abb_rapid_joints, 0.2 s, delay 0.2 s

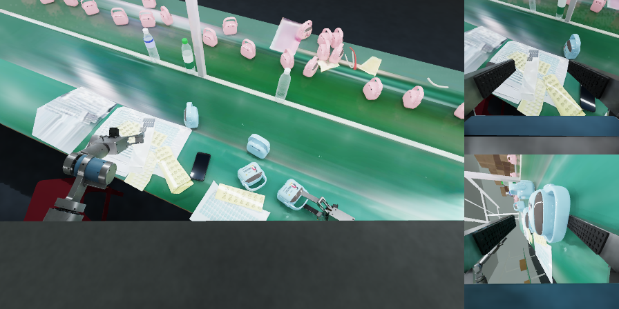R joints 105 -69 -45 10 80 75 -75, 354 -305 67, 64 69 -35, -23 -26 -94, 90. L joints -80 -89 104 -108 15 53 -19, 563 409 262, 72 2 -69, 3 -100 -1, 93. Torso joints 232. Base. Camera 55 0 1010, 48 0 -88, 0 -100 0
T_ROB_R: MoveAbsJ [104.9,-69.4,-44.9,9.6,79.8,74.8,-74.8], vmax, fine, tool0;
T_ROB_R: g_MoveTo 90.0;
T_ROB_L: MoveAbsJ [-80.0,-88.9,103.7,-107.7,15.1,53.2,-18.5], vmax, fine, tool0;
T_ROB_L: g_MoveTo 93.1;
Set_torso [231.6];
Set_base [0.0,0.0,0.0];

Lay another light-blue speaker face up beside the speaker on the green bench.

T_ROB_R: MoveAbsJ [104.6,-69.5,-43.8,9.1,78.9,74.7,-74.6], vmax, fine, tool0;
T_ROB_R: g_MoveTo 91.5;
